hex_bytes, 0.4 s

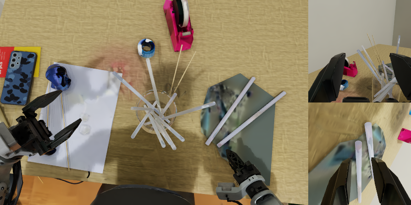R 242 656 -16, -28 65 70, -37 -75 55, 25. L -142 416 72, 81 -19 55, 57 6 -82, 59. Camera 701, 4 98 20, 100 -4 0

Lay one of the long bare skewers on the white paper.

7FE84F71B7CB84387AB0782E7E19328278637C64B5
